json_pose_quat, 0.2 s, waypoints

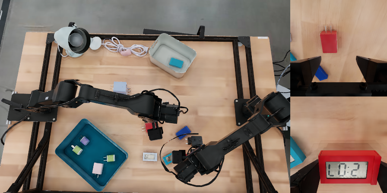R -210 -194 32, 0 0 -100, 1 -100 0, 60. L -56 -32 75, 3 -16 -99, 98 18 0, 77. Camera -229 -3 999, 28 1 -96, 2 -100 -1
{"right": {"position": [-0.210, -0.194, 0.032], "rotation": [0.001, 1.000, 0.003, 0.002], "gripper": 0.060}, "left": {"position": [-0.056, -0.032, 0.075], "rotation": [0.063, 0.638, 0.766, -0.052], "gripper": 0.077}}

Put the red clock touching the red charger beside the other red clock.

{"right": {"position": [-0.212, -0.197, 0.019], "rotation": [0.001, 1.000, -0.001, 0.002], "gripper": 0.020}, "left": {"position": [-0.063, -0.040, 0.070], "rotation": [0.070, 0.632, 0.770, -0.057], "gripper": 0.078}}
